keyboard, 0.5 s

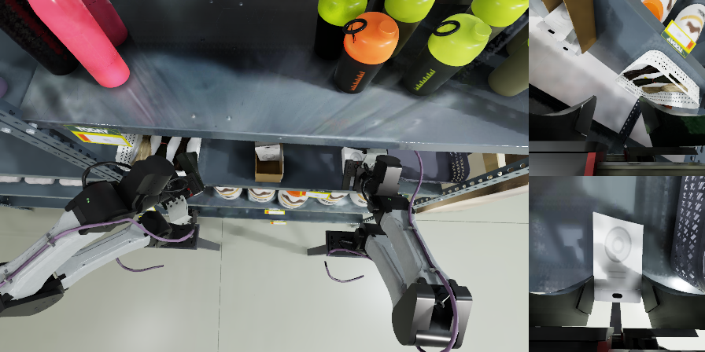R 309 811 265, 0 72 70, 100 -1 0, 78. L -218 637 243, 34 77 54, -81 53 -24, 87. Camera 831, 0 95 31, 100 0 0

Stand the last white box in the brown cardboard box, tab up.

R> d2 r26 s7 k2 q1 l1 x41
